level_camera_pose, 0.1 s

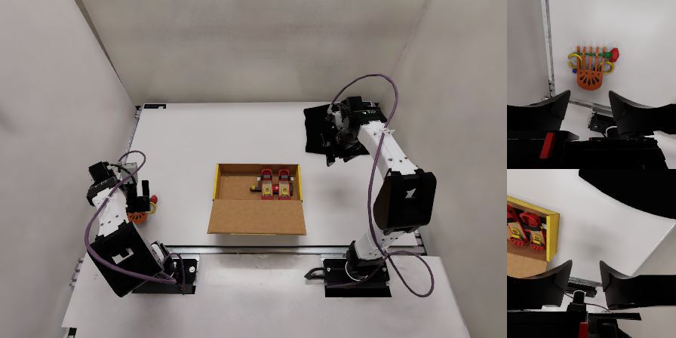R 270 781 541, -10 94 33, 97 1 26, 55. L -437 860 397, -20 90 38, 98 14 17, 85. Camera 946, -2 84 54, 100 2 0
R567695385490594533597501526055 L391715349480590538598514517085

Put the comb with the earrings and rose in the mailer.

R567695385490594533597501526054 L391716349481590539598514516086
